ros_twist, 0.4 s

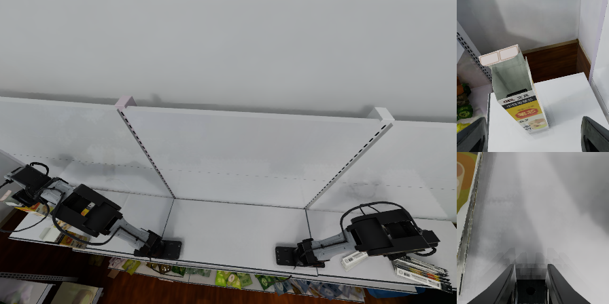R 61 -666 22, 11 -26 -96, -93 -37 0, 24. L 146 807 237, 8 89 -45, 96 -18 -20, 69. Camera -121 -12 882, 62 3 -78, 5 -100 0

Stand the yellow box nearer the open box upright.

right_twist: {linear: {x: 0.002, y: -0.003, z: 0.015}, angular: {x: -0.05, y: 0.00, z: 0.00}}
right_gripper: {position: 0.020}
left_twist: {linear: {x: 0.017, y: -0.018, z: -0.045}, angular: {x: -0.26, y: 0.45, z: -0.48}}
left_gripper: {position: 0.070}
